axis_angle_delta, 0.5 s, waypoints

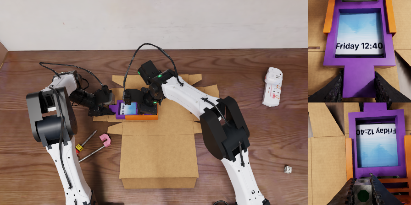R 388 105 54, 0 46 -89, 100 0 0, 18. L 411 226 18, 1 -70 -71, -100 -1 0, 34. Camera -13 41 818, 50 1 -87, 0 -100 -1

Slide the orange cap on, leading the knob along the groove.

right position: 0.2 1.2 0.2; rotation: 0.93 0.35 -0.01 1.9; gripper: 0.0
left position: -0.5 -0.1 -0.3; rotation: -0.33 0.90 0.28 1.3; gripper: 0.0
